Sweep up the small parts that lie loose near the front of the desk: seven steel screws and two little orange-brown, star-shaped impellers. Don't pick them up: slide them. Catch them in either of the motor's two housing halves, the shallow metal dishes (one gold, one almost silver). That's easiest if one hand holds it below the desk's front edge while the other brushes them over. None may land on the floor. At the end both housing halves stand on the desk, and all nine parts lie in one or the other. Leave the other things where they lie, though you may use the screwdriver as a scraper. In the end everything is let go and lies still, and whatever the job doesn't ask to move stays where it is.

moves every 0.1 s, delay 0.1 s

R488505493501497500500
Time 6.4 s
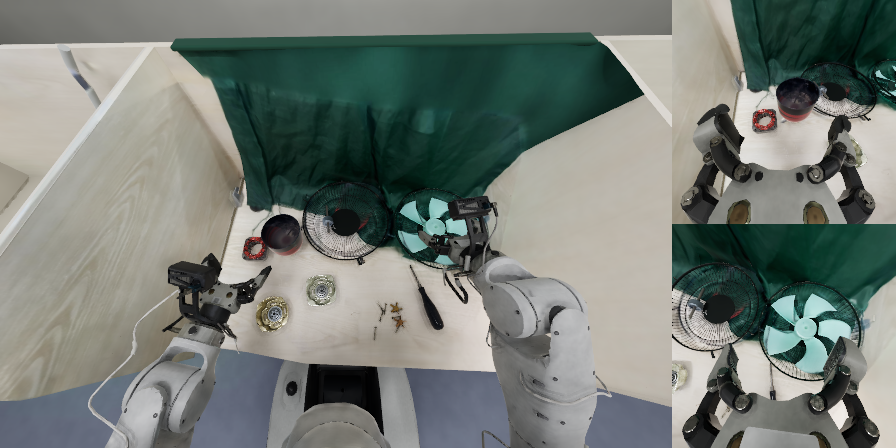C565 R565623304488559580599500514121e580617183 L442619285517527595598501482121e424595146

R475510486501494501500
R470512481500492501500
R470511481501492501500
R470511482502493501500
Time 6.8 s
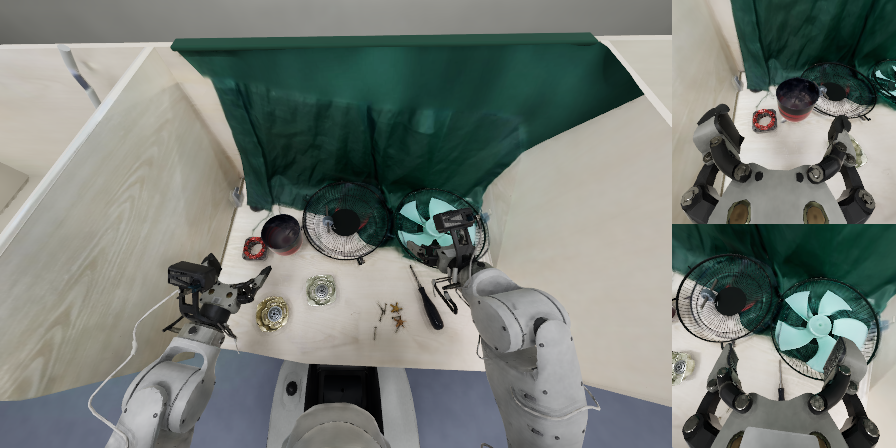C565 R556627299481558579597501523121e579616178 L442619285517527595598501482121e424595146

R470512482501493501500
R470512481501493501500
R470511481501492501500
R470511481500492501500
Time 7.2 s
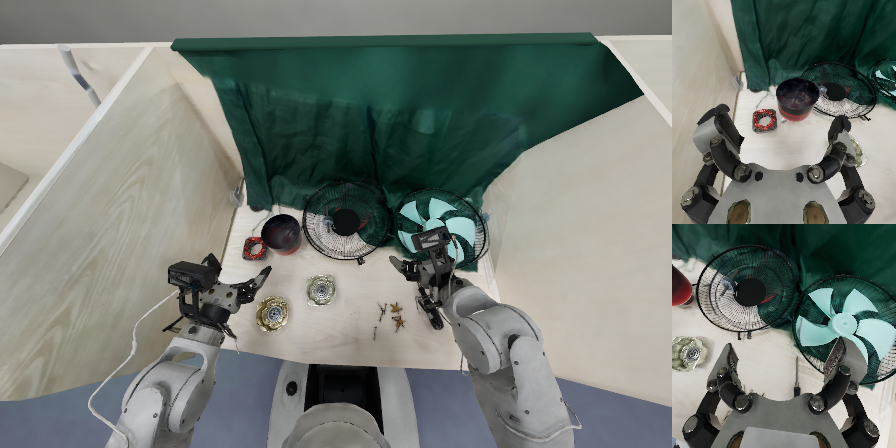C565 R546631293474556579595501531121e578614171 L442619285517527595598501482121e424595146

R471511482501493501500
R469511482502493501500
R471512481501492500500
R471515481500492500500
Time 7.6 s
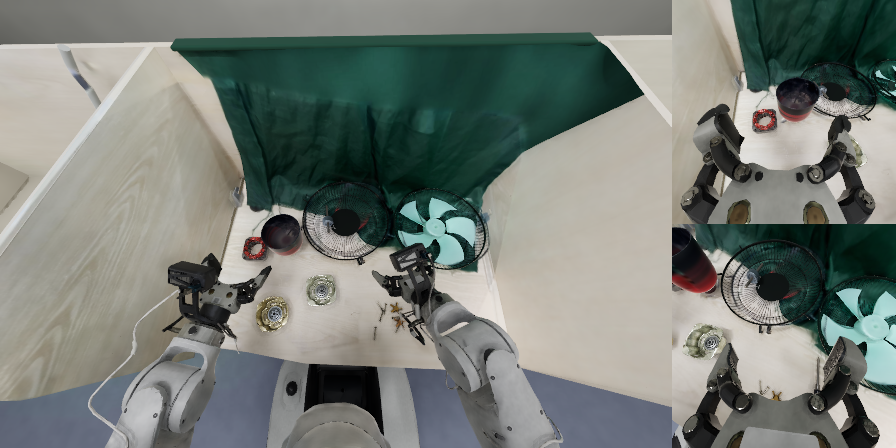C565 R533635285464553576591501542121e578612164 L442619285517527595598501482121e424595146

R471516481500493501500
R471516481500493501500
R471516480500492500500
R470516480500492500500
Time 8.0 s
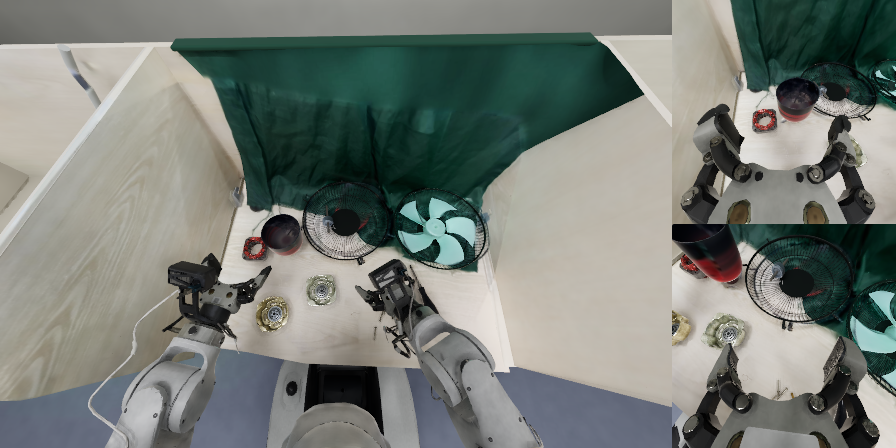C565 R521640278455551573586501551121e579611161 L442619285517527595598501482121e424595146

R471515481500493501500
R471515481500493501500
R471516481500492500500
R473515482500493500500
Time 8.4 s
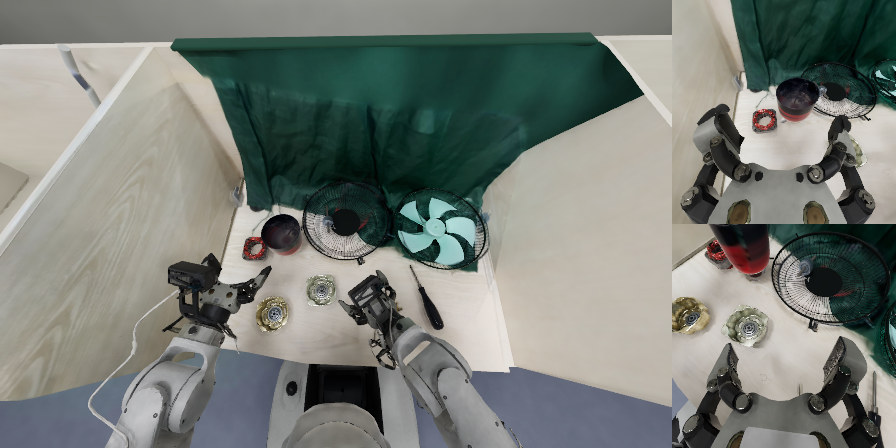C565 R509645271447550569580502560121e579610159 L442619285517527595598501482121e424595146

R484510488500496500500
R487508491500496501500
R486508491500496500500
R487509491500497500500
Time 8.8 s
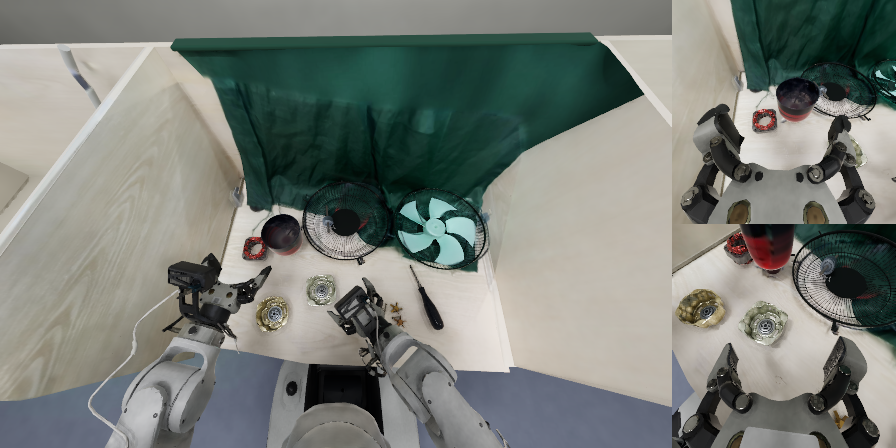C565 R502648266442549565575502566121e578610159 L442619285517527595598501482121e424595146

R489506493500497500500
R492506494
R493505496500498500500
R494504496
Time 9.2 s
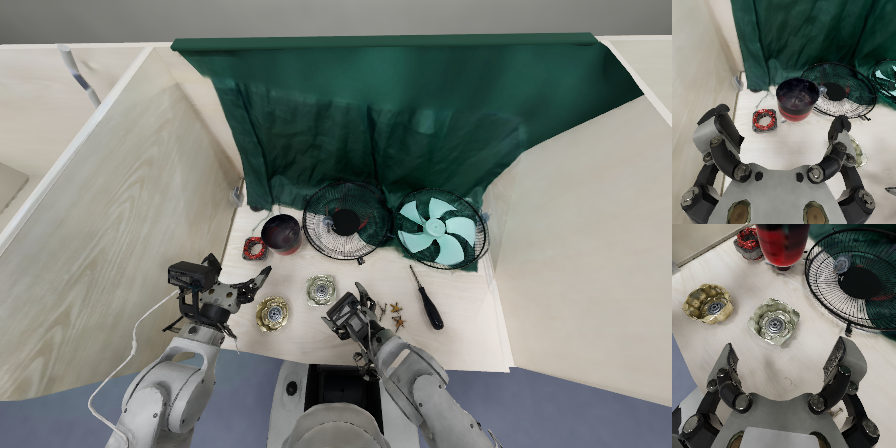C565 R498650264440549564573501568121e578610159 L442619285517527595598501482121e424595146

R494504496
R494504496500498500500
R494505496
R497504498
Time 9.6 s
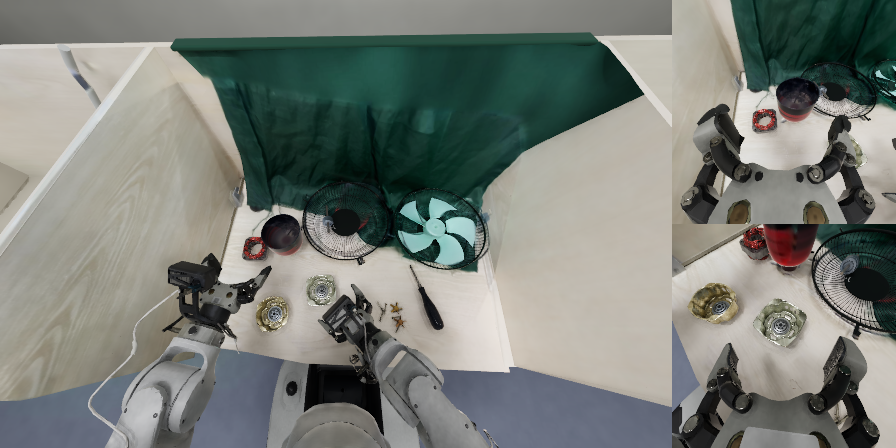C565 R495651262438548562572502570121e578610159 L442619285517527595598501482121e424595146

R499503499
hold
hold
hold
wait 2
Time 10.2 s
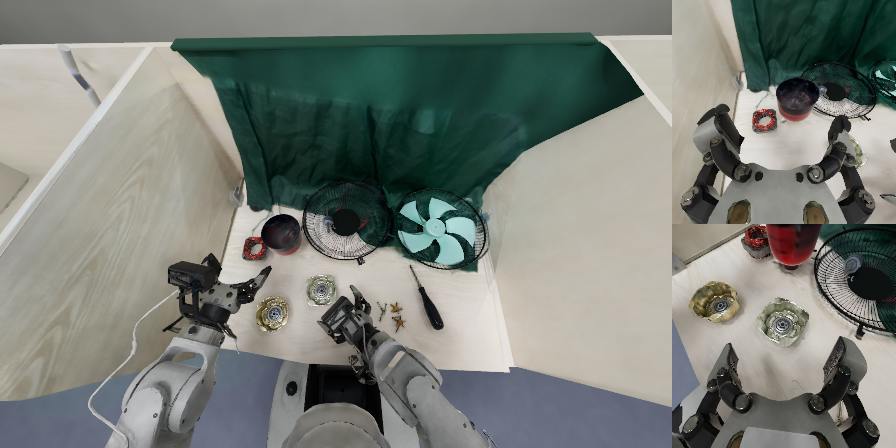C565 R495651262438548562571502570121e577610160 L442619285517527595598501482121e424595146

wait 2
R492507507
R484514513
R481517516
R481517516
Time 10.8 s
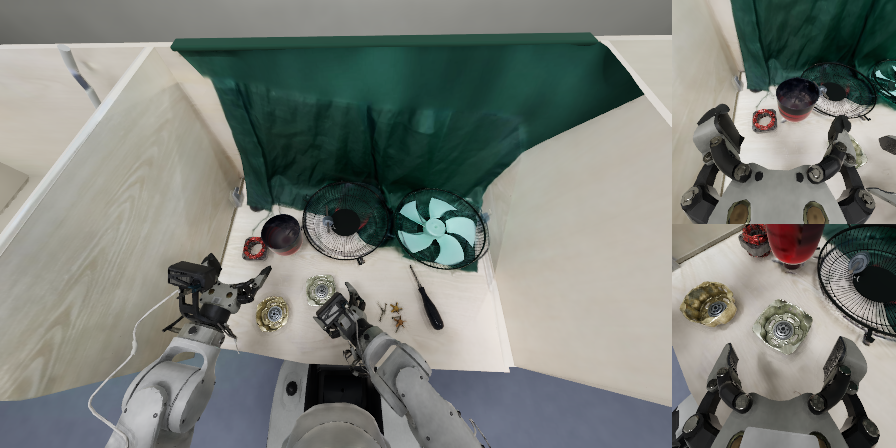C565 R491655265438548562571502570121e574613163 L442619285517527595598501482121e424595146

R481517516
R482516515
R489510509
R496503503500500500460
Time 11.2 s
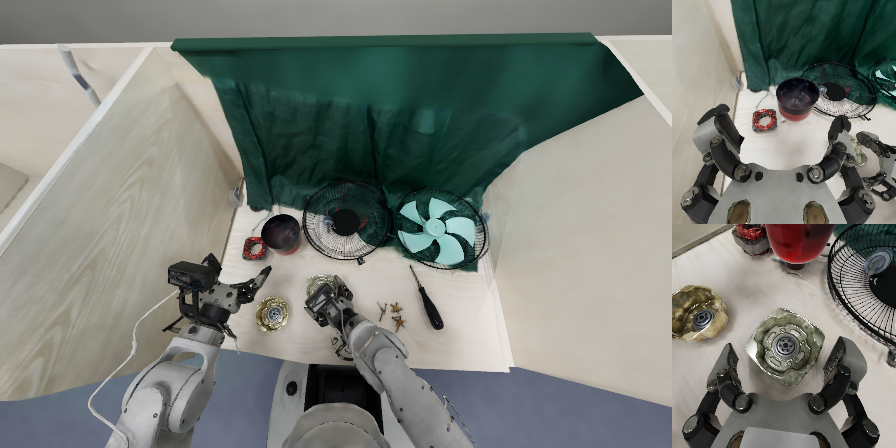C565 R484662271438548562571502570121e567616170 L442619285517527595598501482121e424595146

R499500501500500500460
R500500500500500500460
R500501500500500500460
R500501500500500500460
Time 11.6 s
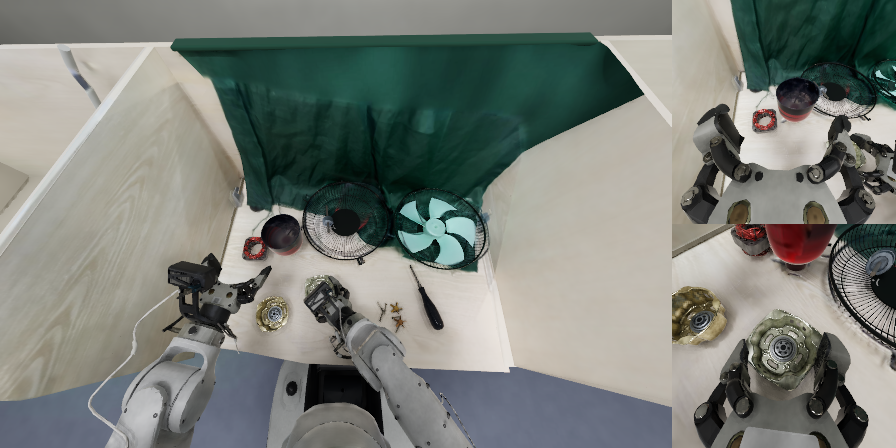C565 R483662271438548562571502570092e567616171 L442619285517527595598501482121e424595146

R500501499500500500460
R501494499
R502487498
R506475495
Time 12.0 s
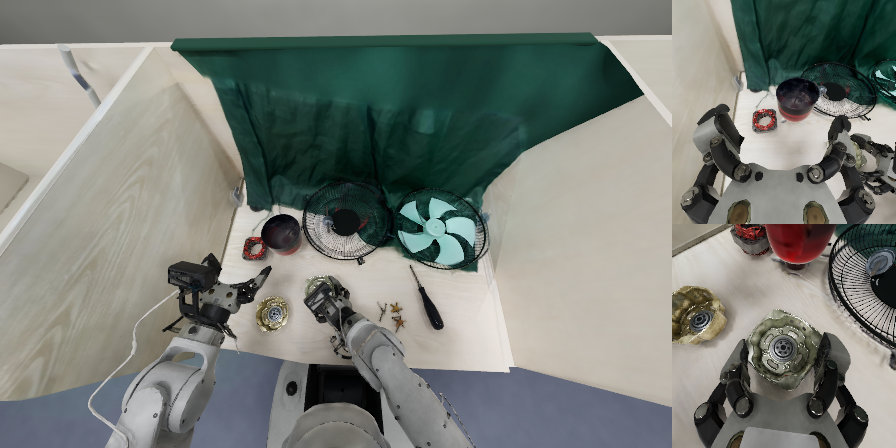C565 R483662271438549562571501570092e567616171 L442619285517527595598501482121e424595146

R510467493
R507478496
R502490500
R500497500
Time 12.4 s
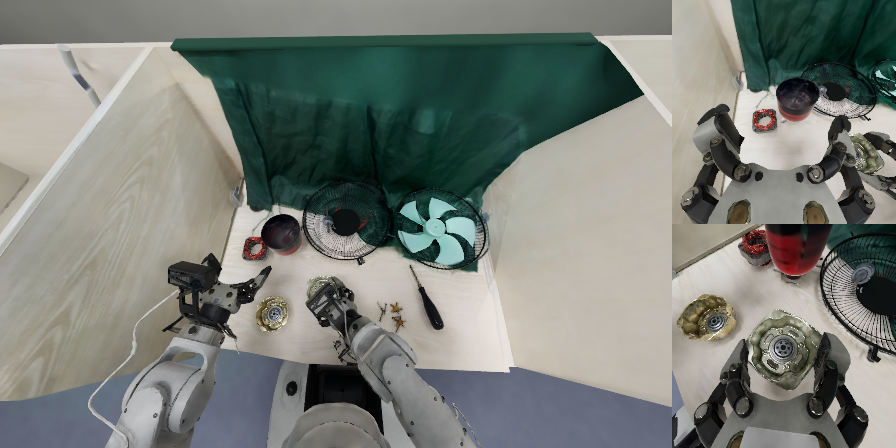C565 R486654269438549562571501570092e569615167 L442619285517527595598501482121e424595146

R500496500
R500496500
R500496501
R500496501
R500496501
R500496501
R500496501
R500496501
R500498500
hold
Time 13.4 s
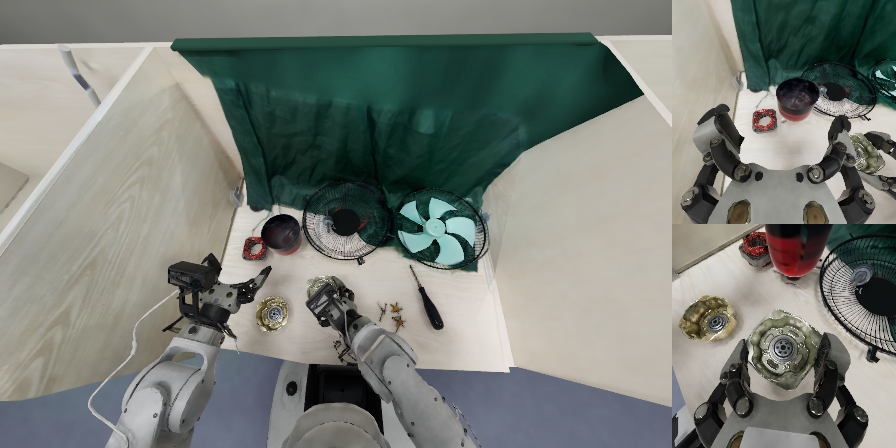C565 R486653269438548562571502570092e569615167 L442619285517527595598501482121e424595146

hold
R513499492500503500490 L509496497500504496460
R526499483500507500490 L518492495499507492460
R531501478500508500490 L520490494499508492461
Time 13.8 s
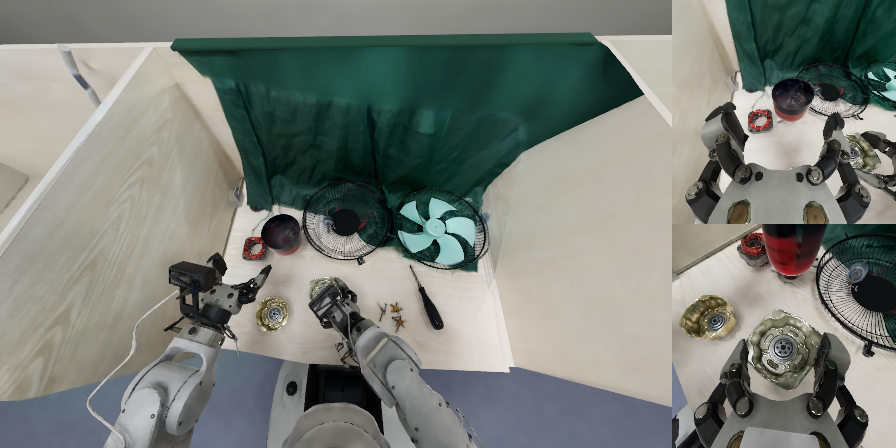C565 R489653268440548564574502567092e571613164 L445619284522526594598496478099e424594146

R517501486500504500490 L511494497500505496480
R518501486499505499490 L511495497499505495492
R526498484500508500490 L518493495499507492500
R530501478500508500490 L520490494500508492500
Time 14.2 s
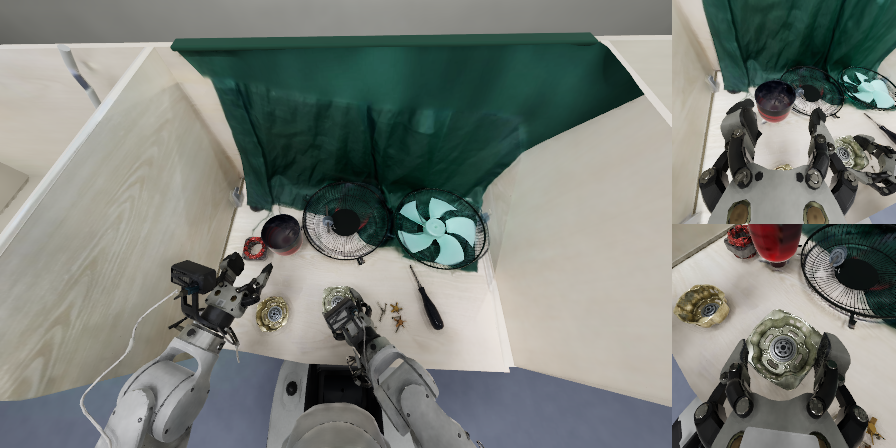C565 R499653261446548570580502560092e576608155 L452616282533525591594486470070e422594146

R518502486500504499490 L512494497500505495500
R518501486499504499490 L512494497499505495500
R526498483500507500490 L518491495499507492500
R530500478499508500490 L520489494500508492500
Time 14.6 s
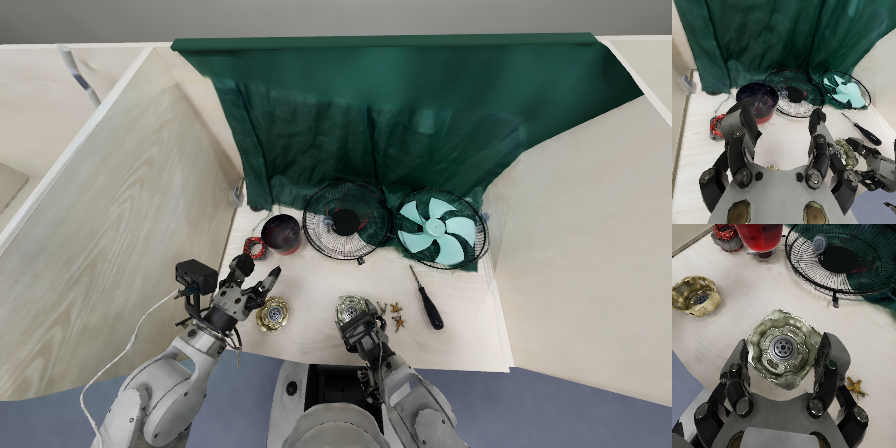C565 R508652255453548574585501553092e580601147 L458613280543522587589476462070e421594147

R530501477499508500490 L521491494499509492500
R530501478500509500490 L522491494499509491500
R530502477499508500490 L521491494499508491500
R517501485499504500490 L512496497499505495500
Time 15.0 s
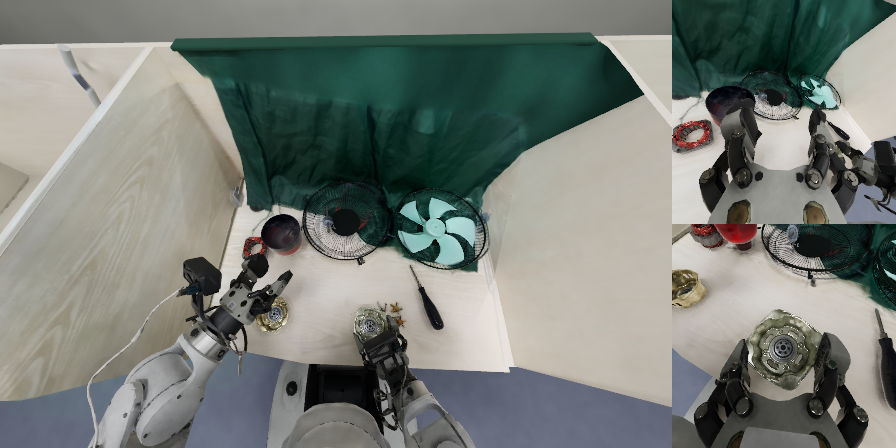C565 R520652247462547580591502542092e585591139 L467609278556516581580464451070e419595148

R517501485499505499490 L512495497500505495500
R523500480500507500490 L518492495499507493500
R527503473499507500490 L522492494499509492500
R525505471499507499490 L522491494499509491500
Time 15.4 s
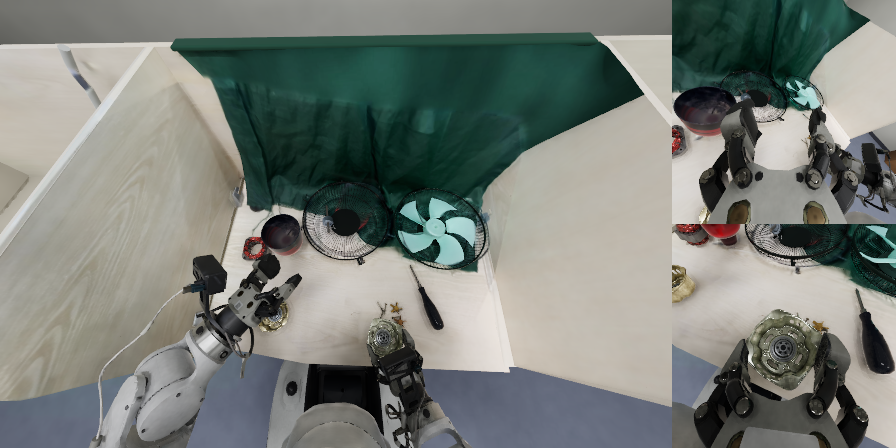C565 R528652241468547582594502535092e587584134 L473606276563512576573457446070e418596150

R521505469499506499490 L521492494499508491500
R520508466498506500490 L521491494499508491500
R517512463498505500490 L521492494499509491500
R512513461498504499490 L521492494499509492500
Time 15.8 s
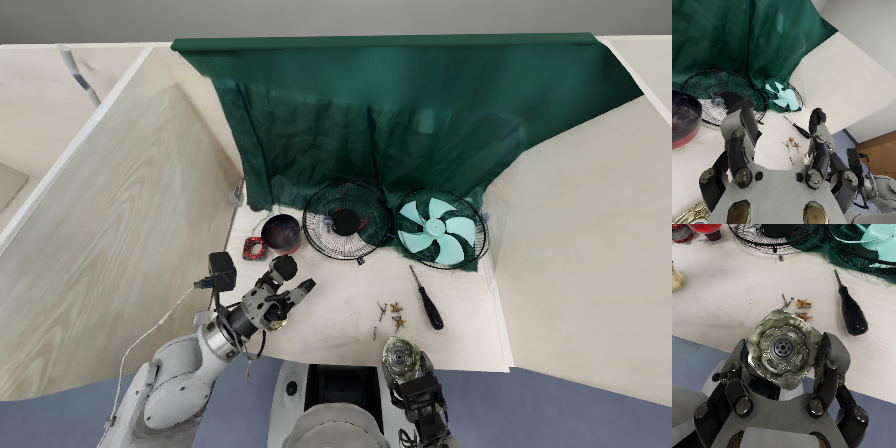C565 R538653229477546586597502525092e588572129 L483602273575502567557446438070e417598154

R510514461498504499490 L521492494499509492500
R509514461498504499490 L521491493499509491500
R508513463498503499490 L519492494499507492500
R506511468498502500490e504493500 L516494496500506494500
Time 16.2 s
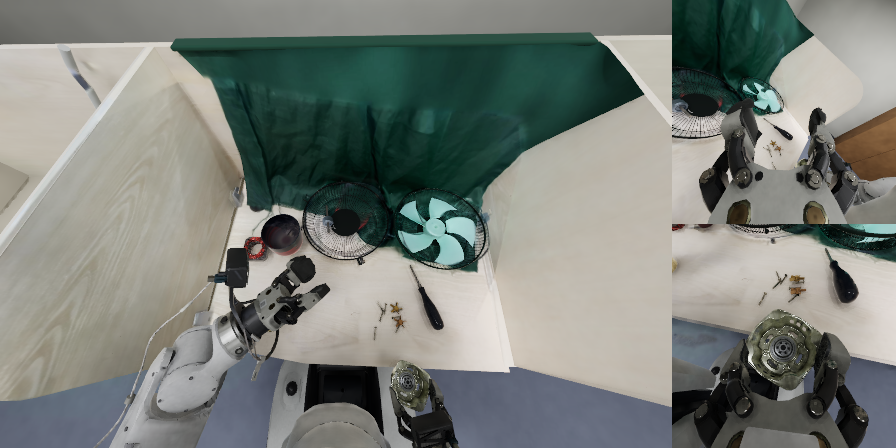C565 R542656215482547587598502519092e587565126 L492598271582493557542439433070e416601159

R505510475498502499490e506497502 L513495497500505494500
R501507484 L508497498499503496500
R499504491 L509497497499504497500
R500503495 L510496497500504496500
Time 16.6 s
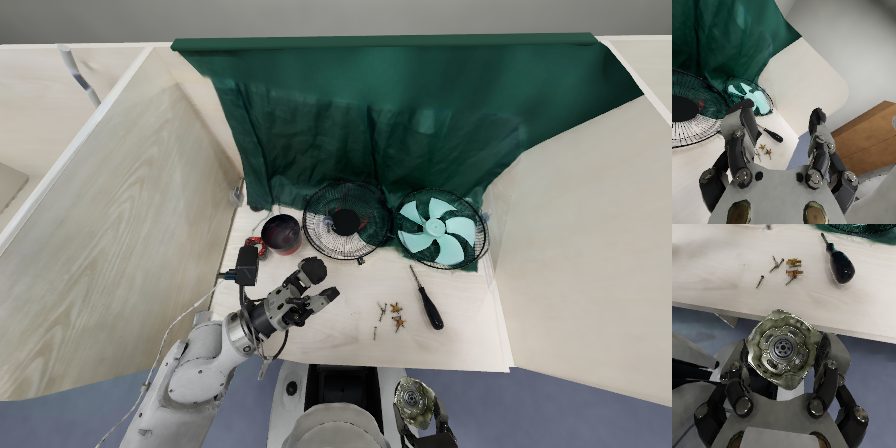C565 R543659208485548587599501516092e588563126 L496596270584488552534436431070e417603161

R500503496 L510496498500504496500
R500503496e510503505 L508496498499503496500
R500503496e511504506 L507497498500503497500
R498502498 L507498498500503497500
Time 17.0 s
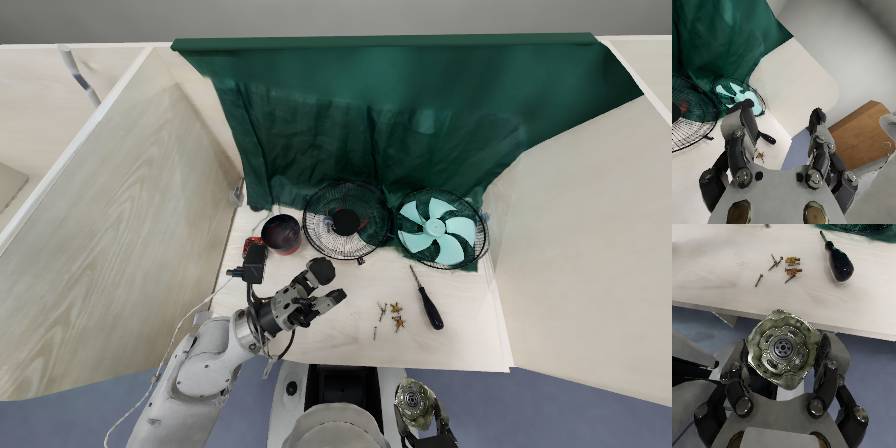C565 R543659207485548586599501516092e590564127 L500594268586483547526434429070e417604164

R500502498 L507497499500503497500
R500502498 L507497498499502497500
R500502498 L504498499
R500502498e507503504 L502500499
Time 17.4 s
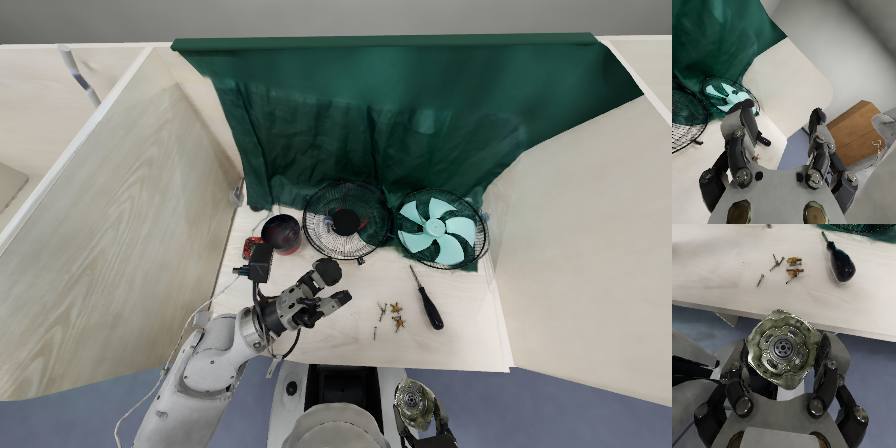C565 R543659207485548586599501517092e591564127 L503593268587480545521433429070e418605166

R500502498e507503504
R499501498
R500502498
R500502498
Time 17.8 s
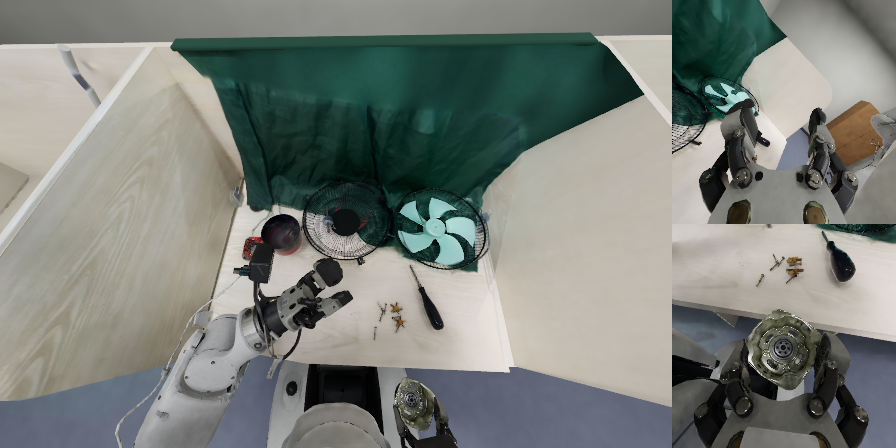C565 R543659207485548586599501517092e592565128 L503593268587480545521433429070e418605166

R500502498
R500502498
R500502498
R500502498
R500502498
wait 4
L500498502500500499500e499501503
L502494506498500496500e500503506
L504488511496499492500e502505510
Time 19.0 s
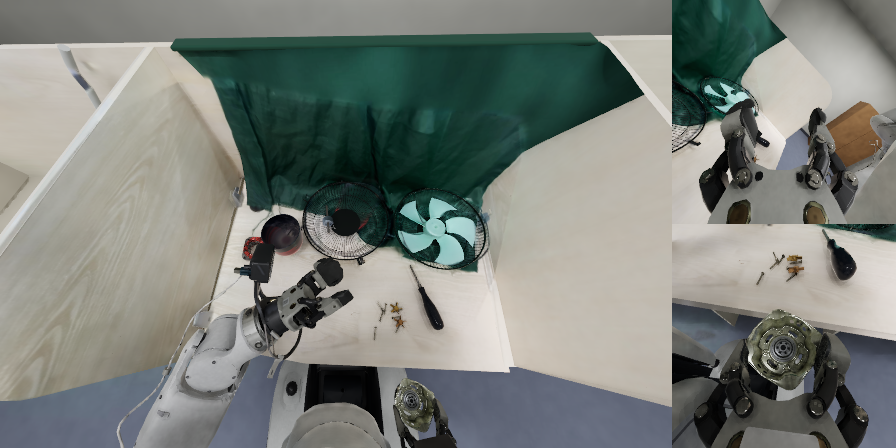C565 R543659206485548586599501517092e592565128 L503593268587479545519431430070e418606166

L505484516494498488500e504507513
L507481521492498485500e506508518
L510480525489498483500e507510522
L513481528487498482500e509510526
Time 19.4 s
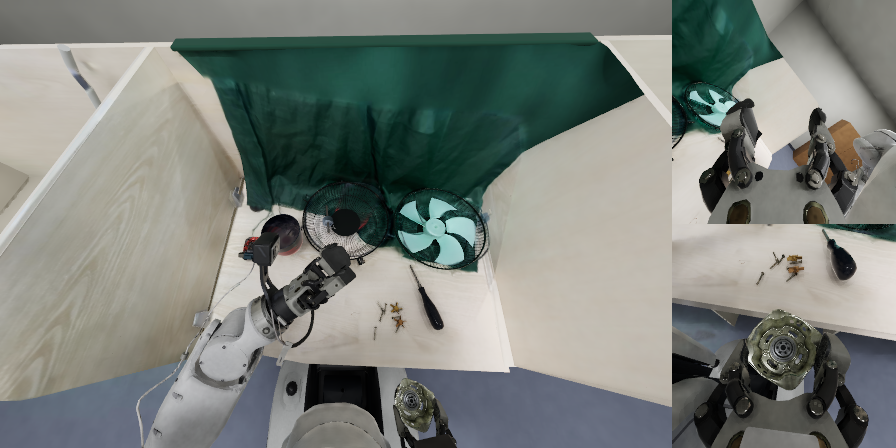C565 R543659206485548586599501517092e592565128 L505586276580468551507421439070e420608172

L517484529485500482500e510510530
L523488530482501482500e511509534
L529494530479502484500e511508536
L538501526478505487500e512506539
